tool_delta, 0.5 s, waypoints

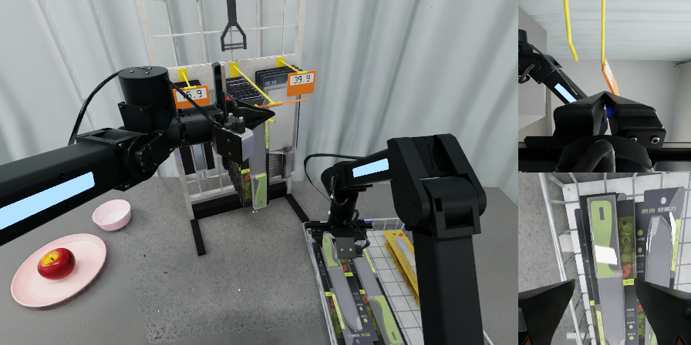R 201 612 473, 2 100 0, 100 -2 -4, 67. L 12 193 417, 93 2 36, 1 -100 2, 0. Camera 709, -1 60 80, 100 1 0

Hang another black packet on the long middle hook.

R496504546500493489501 L500500500
